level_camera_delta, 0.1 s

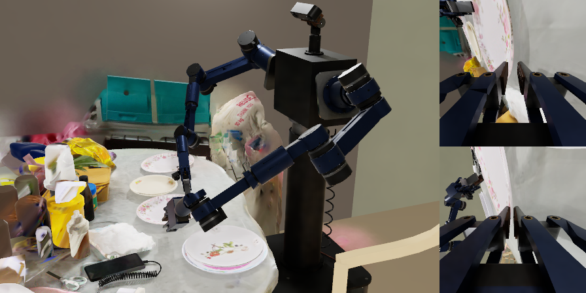R -119 830 1738, 14 46 -88, 4 88 47, 5. L -175 809 1488, -33 62 71, 15 78 -61, 15. Camera 851, 0 34 94, 100 0 0

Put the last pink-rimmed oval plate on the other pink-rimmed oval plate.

R500500500500500500495 L499502502500500501502
